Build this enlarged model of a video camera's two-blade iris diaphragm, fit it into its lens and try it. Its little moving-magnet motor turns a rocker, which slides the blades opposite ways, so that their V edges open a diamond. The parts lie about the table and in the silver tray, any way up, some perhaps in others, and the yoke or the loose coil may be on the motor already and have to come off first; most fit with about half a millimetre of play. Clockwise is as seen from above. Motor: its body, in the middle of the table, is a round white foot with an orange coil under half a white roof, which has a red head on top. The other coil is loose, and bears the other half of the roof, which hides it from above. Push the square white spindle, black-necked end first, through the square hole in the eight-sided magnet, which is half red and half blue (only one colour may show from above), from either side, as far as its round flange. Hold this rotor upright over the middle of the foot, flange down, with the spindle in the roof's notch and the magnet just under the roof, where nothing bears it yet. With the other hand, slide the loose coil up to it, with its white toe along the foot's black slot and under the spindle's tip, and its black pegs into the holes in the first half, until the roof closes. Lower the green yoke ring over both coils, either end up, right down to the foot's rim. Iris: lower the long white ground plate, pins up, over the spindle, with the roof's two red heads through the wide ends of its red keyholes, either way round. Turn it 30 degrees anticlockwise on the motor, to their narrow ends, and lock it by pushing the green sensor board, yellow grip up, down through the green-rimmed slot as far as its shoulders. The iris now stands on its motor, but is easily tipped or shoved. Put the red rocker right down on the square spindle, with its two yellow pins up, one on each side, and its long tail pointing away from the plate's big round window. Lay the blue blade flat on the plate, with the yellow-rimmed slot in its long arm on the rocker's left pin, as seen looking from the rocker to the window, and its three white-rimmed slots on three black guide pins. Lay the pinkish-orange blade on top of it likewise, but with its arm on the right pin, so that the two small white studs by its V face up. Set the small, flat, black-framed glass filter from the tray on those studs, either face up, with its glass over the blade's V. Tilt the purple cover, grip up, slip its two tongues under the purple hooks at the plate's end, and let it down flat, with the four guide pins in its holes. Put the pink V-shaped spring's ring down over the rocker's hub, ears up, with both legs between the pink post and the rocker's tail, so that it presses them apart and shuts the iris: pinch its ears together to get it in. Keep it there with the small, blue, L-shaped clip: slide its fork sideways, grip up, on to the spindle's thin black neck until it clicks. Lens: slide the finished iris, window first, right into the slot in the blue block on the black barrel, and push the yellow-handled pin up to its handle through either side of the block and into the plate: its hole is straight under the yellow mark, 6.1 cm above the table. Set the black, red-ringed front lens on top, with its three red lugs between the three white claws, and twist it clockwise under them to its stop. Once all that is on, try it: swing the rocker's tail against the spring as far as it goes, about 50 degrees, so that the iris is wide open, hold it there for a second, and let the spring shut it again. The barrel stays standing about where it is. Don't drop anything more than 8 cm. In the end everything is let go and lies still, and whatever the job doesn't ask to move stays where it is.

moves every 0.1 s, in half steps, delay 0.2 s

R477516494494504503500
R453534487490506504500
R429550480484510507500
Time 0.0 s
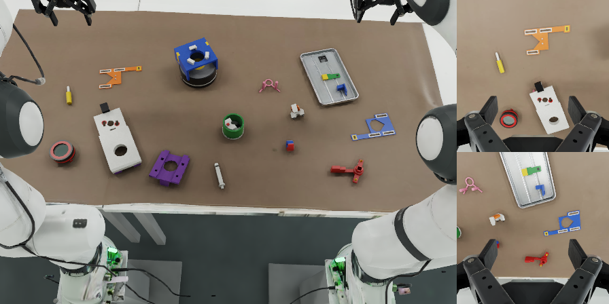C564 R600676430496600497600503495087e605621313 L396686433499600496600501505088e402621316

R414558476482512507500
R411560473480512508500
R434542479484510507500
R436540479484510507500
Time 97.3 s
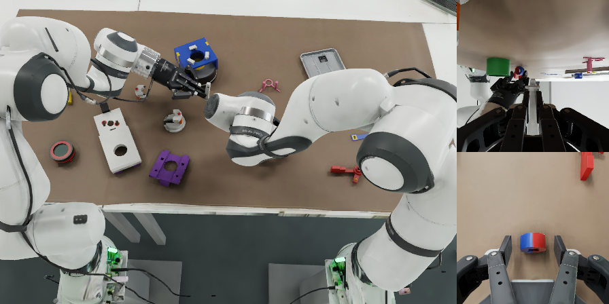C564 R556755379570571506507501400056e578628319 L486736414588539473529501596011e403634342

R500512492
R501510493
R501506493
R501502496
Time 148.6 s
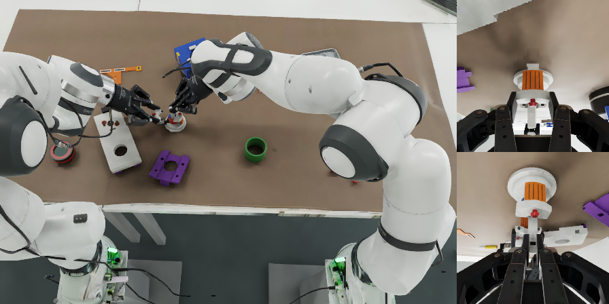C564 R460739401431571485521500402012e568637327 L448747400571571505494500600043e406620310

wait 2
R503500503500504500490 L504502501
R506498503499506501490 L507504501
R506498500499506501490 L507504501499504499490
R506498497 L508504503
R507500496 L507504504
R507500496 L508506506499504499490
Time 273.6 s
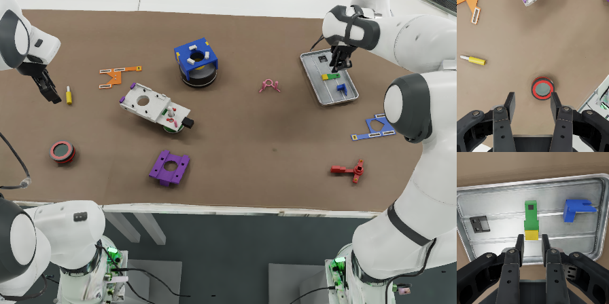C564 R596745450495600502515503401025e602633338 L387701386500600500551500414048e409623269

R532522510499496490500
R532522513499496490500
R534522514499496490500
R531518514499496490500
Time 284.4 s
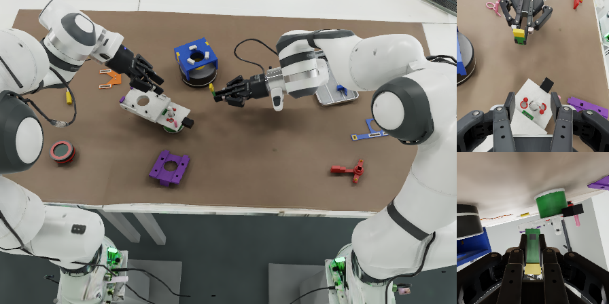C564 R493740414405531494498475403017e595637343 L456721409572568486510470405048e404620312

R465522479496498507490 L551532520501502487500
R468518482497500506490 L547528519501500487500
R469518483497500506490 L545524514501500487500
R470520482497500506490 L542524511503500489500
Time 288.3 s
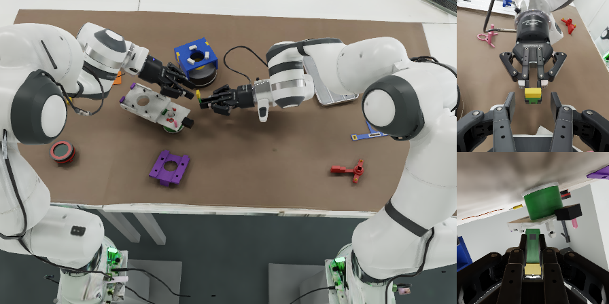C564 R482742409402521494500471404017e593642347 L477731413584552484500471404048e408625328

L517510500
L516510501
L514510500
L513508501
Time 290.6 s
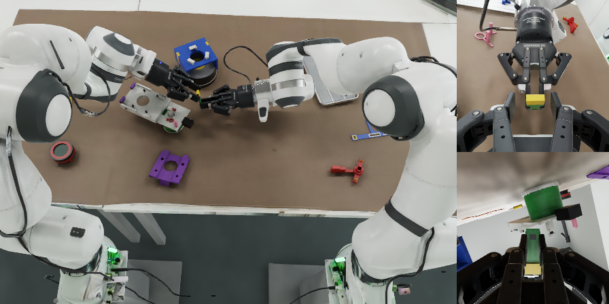C564 R482742409402521494500471404017e593642347 L482734412584552484500471404048e409626329

L500498497500502500467
L497500500500500500478
L497500500500500500478
L497500500500500500478
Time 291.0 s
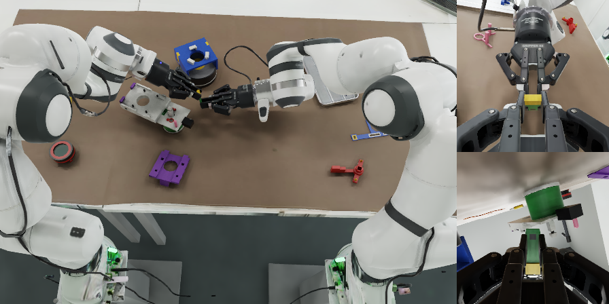C564 R482742410402521494499471404017e593642347 L482734412584552484500471404023e409626329

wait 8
R499500499500498500514
R499500499500498500513
R499500499500498500513
R500502500501500499505
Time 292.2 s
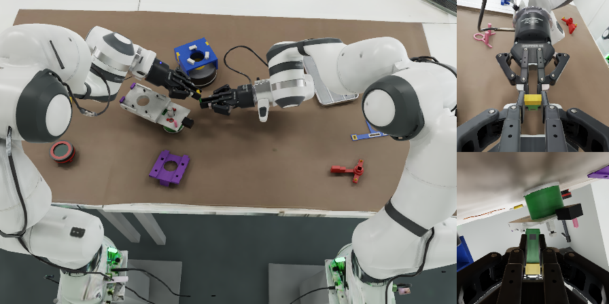C564 R482742409402521494500471404021e593642347 L482734412584552484499471404023e409626329

R503504503
R504506504 L503500497
R506506506 L503500497
R506506506 L503500497
R504504504 L503500497
R504504504 L503500497
R503502503 L503500497
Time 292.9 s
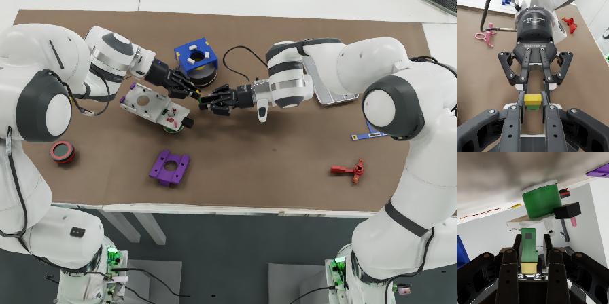C564 R481741409402520494500471404030e593642347 L481734412584552484500471404023e409626329

hold
hold
hold
hold
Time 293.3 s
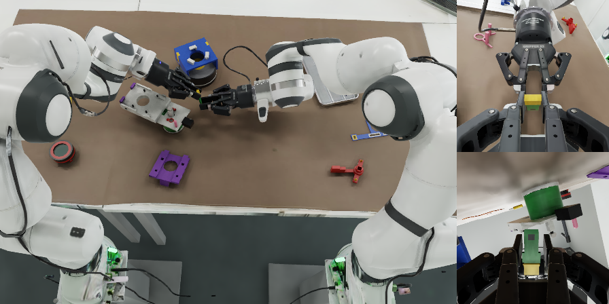C564 R482742409402521494500471404030e593642347 L482734412584552484499471404023e409626329

hold
R513496501
R527494501
R548488503
R566480502
R585470492506496492500
R599464480513494482500
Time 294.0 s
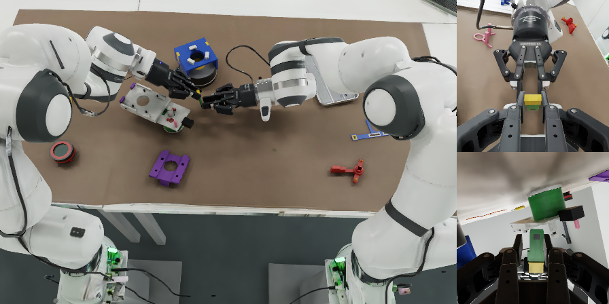C564 R485743411403522495499472404030e594641347 L482734412584552484499471404023e409626329

R575464473511496483500
R575458465513496479500
R578460456514494475500
R582466458514494475500
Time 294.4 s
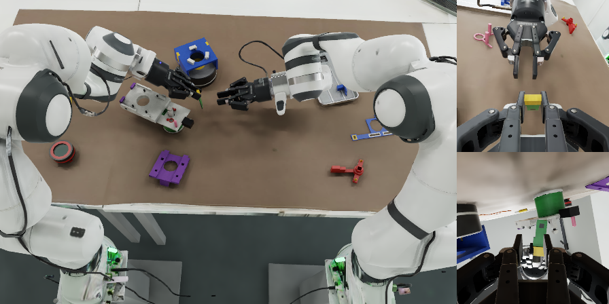C564 R497740413404528494500479402030e597637342 L482734412584552484499471404023e409626329

R591464461514496472500
R596464461514496469500
R591468461513496470500
R591466458514494469500 L492484497504506504490
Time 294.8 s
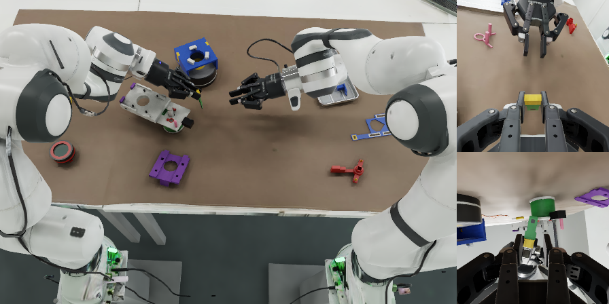C564 R508735410409540494503490401030e599629332 L482734412584552484499471404023e409626329

R592466456514494469500 L482468493508510506490
R586468459513494470500 L476456493511512506490
R589466459513494470500 L466442489514518506490
R593466458514494469500 L456434481517524506490
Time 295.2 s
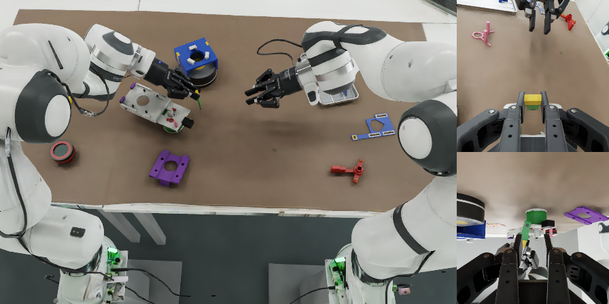C564 R520731408416554494508500400030e600623320 L480733412582554483498473404023e409626328

R586470459513494473500 L453438481517526506490
R588468458511494472500 L446442480520528506490
R591468455513492470500 L441448477521530504490
R584468456510492473500 L442454479518530504490
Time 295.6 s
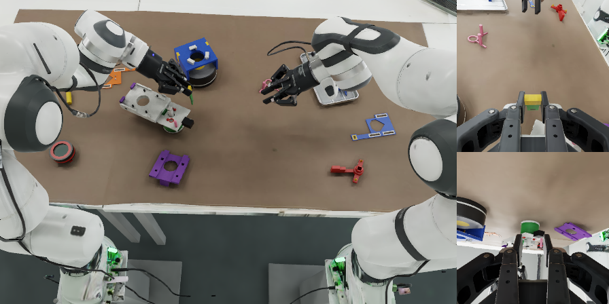C564 R533726405425566495514509401030e600620309 L474726410578560479489481402023e407623323

R586466454510490473500 L436466476518530504490
R589464451509490472500 L432476474518532504490
R582468452507490473500 L436484476517530503490
R585466452507490473500 L443504477516530501490
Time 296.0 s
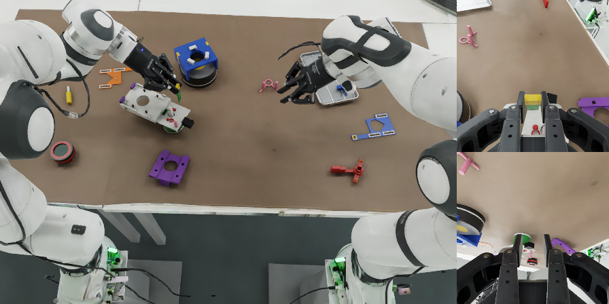C564 R545722403437577497523515404030e601618299 L465721407571565475475490404023e406622318

R586468451507488473500 L452522480516532501490
R581470454506490475500 L462532482513530501490
R582470452507488473500 L473538484507522499490
R585470452507486473500 L483542489503514497490
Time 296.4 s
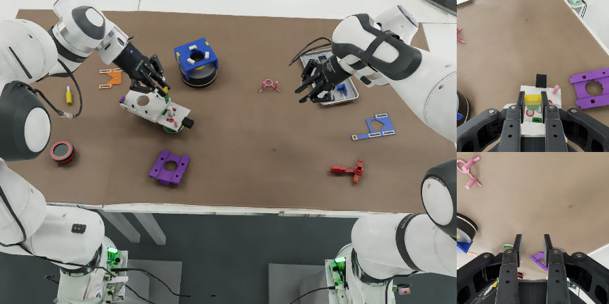C564 R558717400449586497534517408030e600618290 L457722405565570472462498407023e405621317

R581472454506486475500 L489542491500508497490
R584470454507484473500 L490532496
R588470452507482473500 L493520499
R581474454506482475500 L494510500
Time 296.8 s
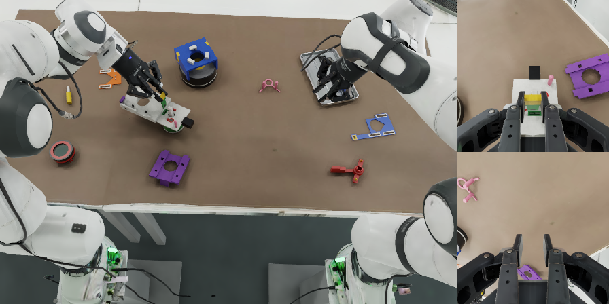C564 R570713397462593498544516411030e600618283 L455727403563571469456500410023e405622319

R584472454506482475500 L494506500
R585472455504480473500 L496504501
R579474455503482475500 L499504499
R571476458503484477500e479514450 L501504499
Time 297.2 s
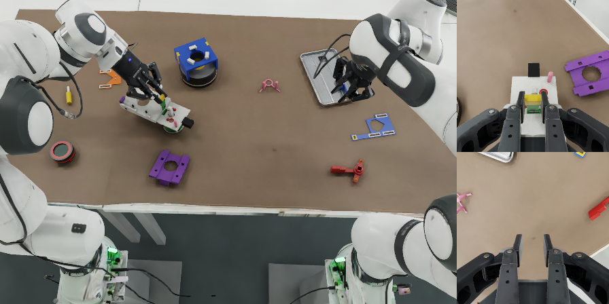C564 R583708394477597499554512417030e599619277 L454729403563571469456500410023e405622320

R561478462503486480500 L503502497
R552482465501488482500 L506500497
R543488466499490484500 L504500499
R527494468499492490500
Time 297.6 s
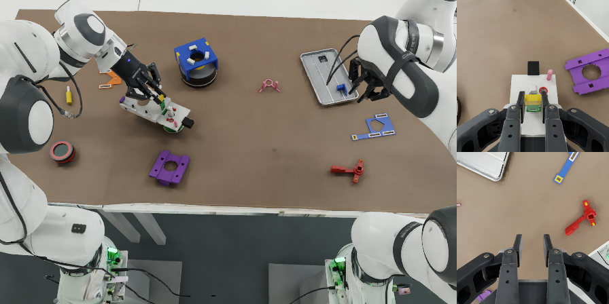C564 R594704391488599501562508422030e598620272 L454729403563571469455500411023e405622320

R521496470499494490500
R521496473499494490500
R523496472499494490500
R521496470497494492500
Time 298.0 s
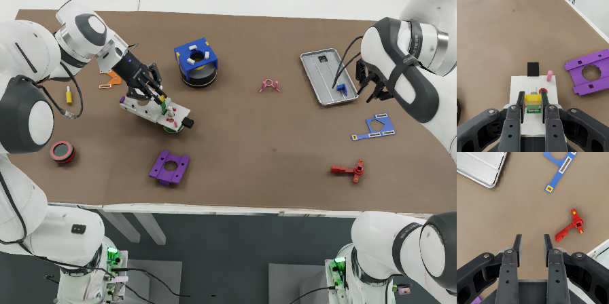C564 R598702390494600501566505425030e597620270 L454729403563571468455500411023e405622320

R521494470499496493500
R520494472499496493500
R516496473499496493500
R510498473
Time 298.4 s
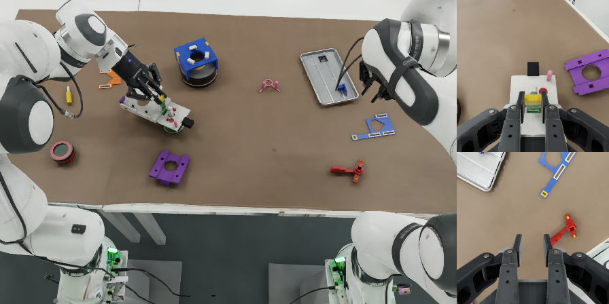C564 R601702390497600501568503427030e597621269 L454729403563571468455500411023e405622320

R506500475
R504502476
R504502476
R504502479
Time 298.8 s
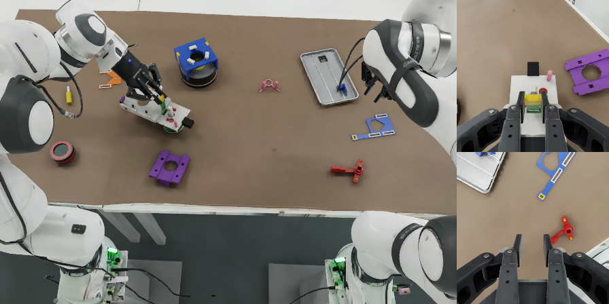C564 R602701389499600502569502428030e596621269 L454729403563571468455500411023e405622320

R503504483
R501502490
R500502494
hold
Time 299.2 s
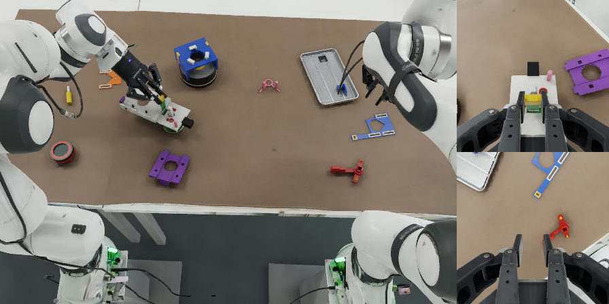C564 R603701387500600500569500428030e595621267 L454729403563571468455500411023e405622320

hold
R499500504
R499500504
R499500504
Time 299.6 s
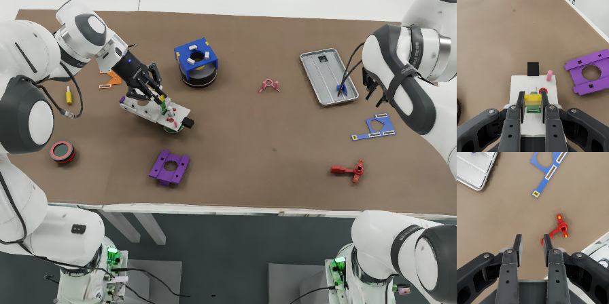C564 R603701386500600501569500428030e595622266 L454729403563571468455500411023e405622320

R499500504
R499500504
R499500504
R499500504
R499500504 L501506499
R499500504 L501512496500498497490
R499500504 L501516496
R499500504 L501518496
R499500504 L501516496
R499500504 L501516499
R499500504 L501514499
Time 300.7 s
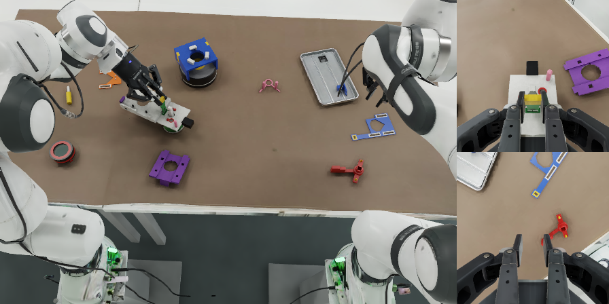C564 R603701386500600501569500428030e595622266 L454731403563570467455499411023e405623321

R499500504 L503514500
R499500504 L501516501
R499500504 L501516501504498496490
R499500504 L501518501506496497490
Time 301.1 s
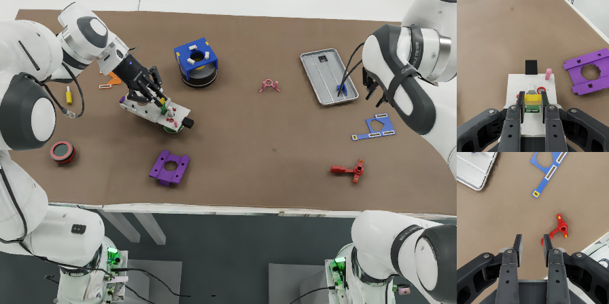C564 R603701386500600501569500428030e595622266 L454732402563570467455498411023e405623322

R499500504 L503518503506496497490
L503516503506496497490
L503516503506496497490
L503516503506496497490
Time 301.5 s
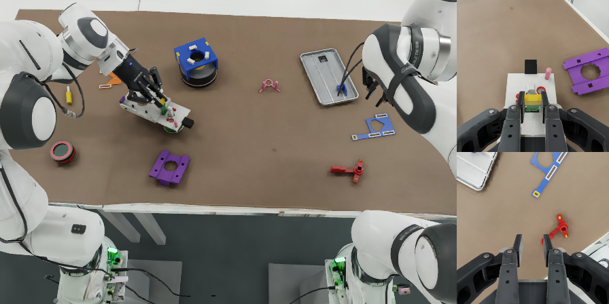C564 R603701386500600500569500428030e595622266 L454733402563570466455498411023e405623323

L503516503506496497490
L503516503506496497490
L501516501506496497490
L501510499
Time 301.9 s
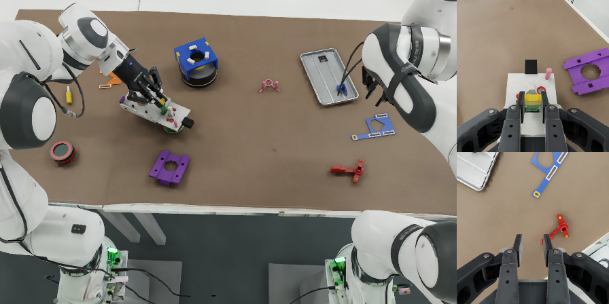C564 R603701386500600500569500428030e595622267 L454733403563570467455498411023e405623323

hold
L501494499
L501492499
L501492499
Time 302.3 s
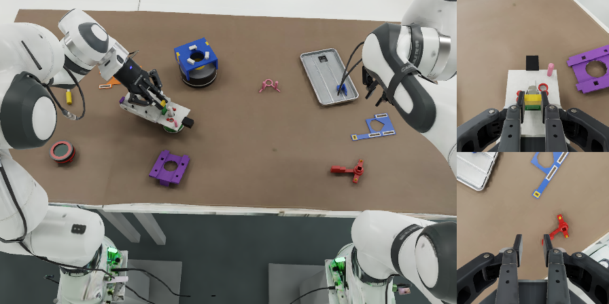C564 R603701386500600500569500428030e595622267 L454736403565570469456500410023e405623323

L501492499
L501492499
L501492499
L501492499
L501492499
L501494499
L501496499
hold
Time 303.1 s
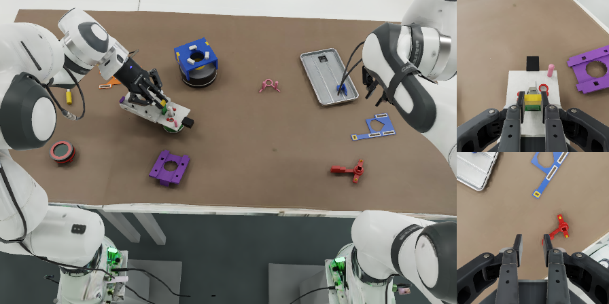C564 R603701386500600501569500428030e595622267 L454735403565570469456501410023e405623322

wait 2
L501508499
L500518497
L500518497
L500526500
L500530500
L500536500
L500536500
L500538500
L500536500
L500536500
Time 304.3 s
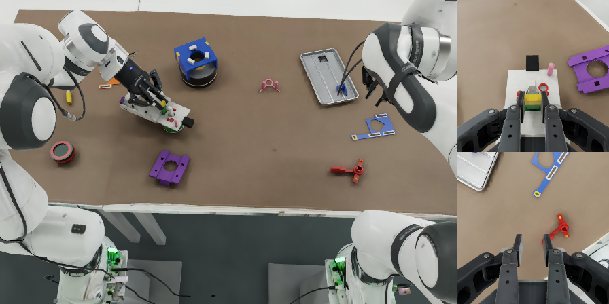C564 R603701386500600501569500428030e595622267 L454736403565570470457501410023e405623323

L500536500
L500536500
L500532500
L500530500
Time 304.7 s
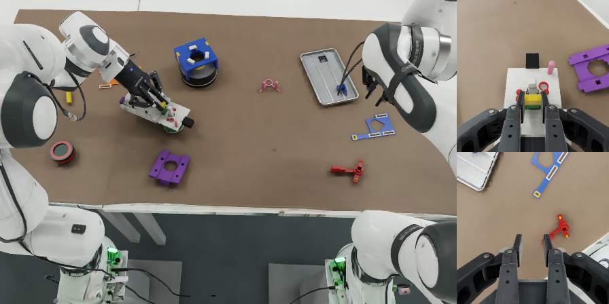C564 R603701386500600501569500428030e595622267 L454738403565570470457501410023e405623323

L500528500
L500526500
L500524500
L500516500
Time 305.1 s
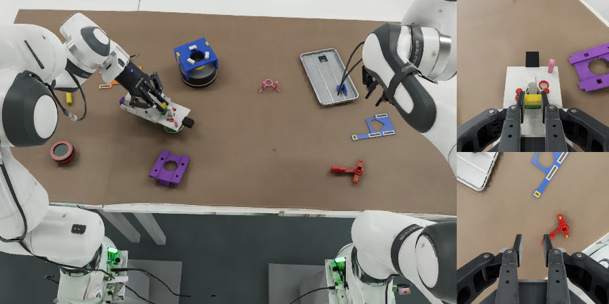C564 R603701386500600501569500428030e595622267 L454739403565570470457501410023e405624324

L499508501
L499508501
L499508501
L499508501
L499508501
L499508501
L499508501
L499508501
L499508501
L499508501
L500504500
L500500500
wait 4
L500500500500500500514
L500500500500500500511
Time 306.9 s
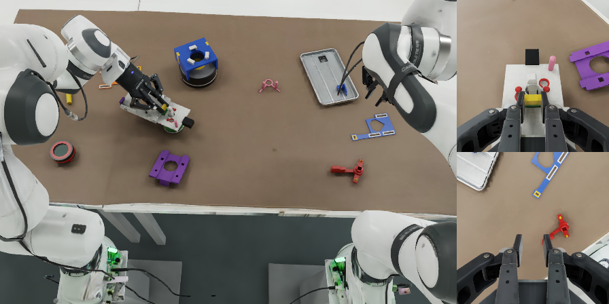C564 R603701386500600501569500428030e595622267 L454741402565570470457501410023e405624325

L500500500500500500511
L500500500500500500505
L497494503
L496490507
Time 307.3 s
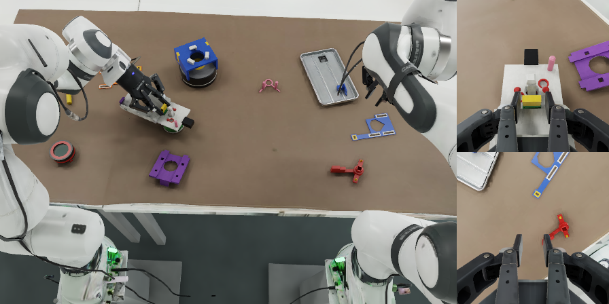C564 R603701386500600501569500428030e595622267 L455742402565569469456500410034e405624326

L496490507
L494490506
L494490506
L496490504
L497492503
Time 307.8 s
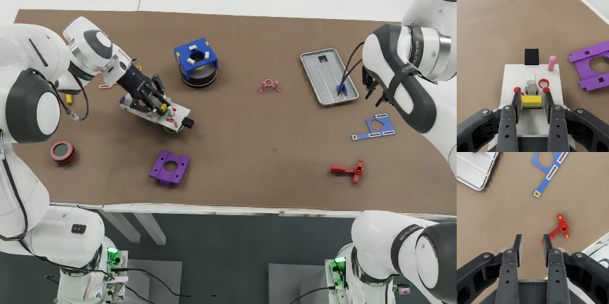C564 R603701386500600501569500428030e595622266 L455742402565569469456500410034e405624326

L499494499
L500498497
L501500496
L500500494
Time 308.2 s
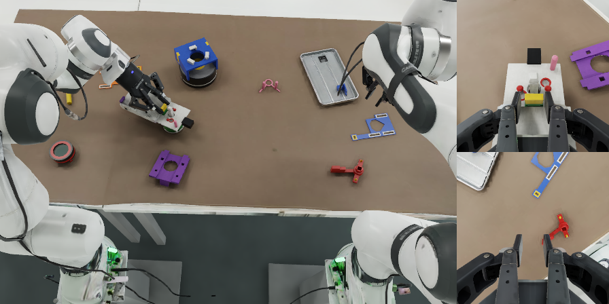C564 R603701386500600501569500428030e595622266 L454741403565570470457501410034e405624326

L500500494
L500500494
L500500494
L501500493
L503500494
L501500496
L501500496
L501500496
L501498496
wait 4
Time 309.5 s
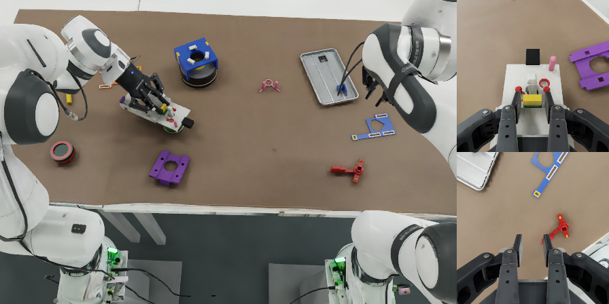C564 R603701386500600501569500428030e595622266 L454741402565570469457501410034e405624325

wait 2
L494496503
L489490506
L476476513
L465462518
L462444524
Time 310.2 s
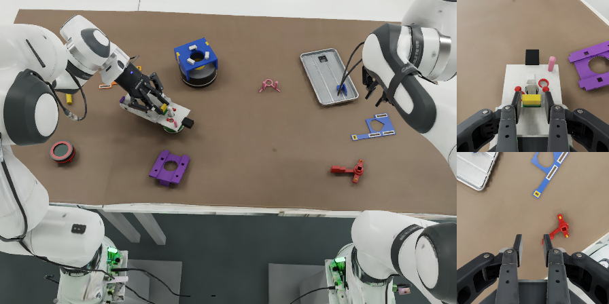C564 R603701386500600501569500428030e595622266 L453740402565569470457501410034e405624325

L462430527
L496432516
L530438504
L557450492499500504500
